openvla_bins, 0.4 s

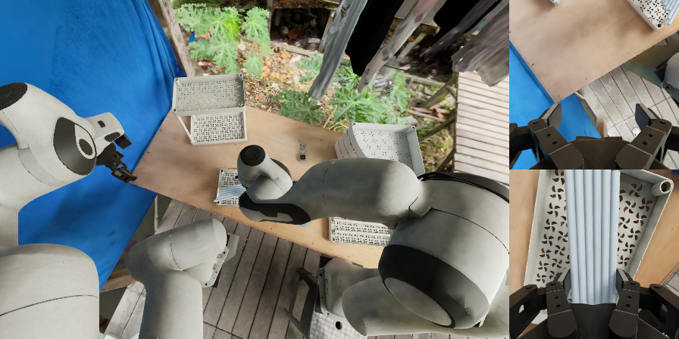R -24 77 861, -6 36 93, 22 92 -33, 50. L -398 -8 629, 0 33 94, 64 72 -26, 85. Camera 922, 0 -33 -94

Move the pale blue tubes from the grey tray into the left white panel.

128 128 127 128 128 129 33 128 128 128 128 128 128 255
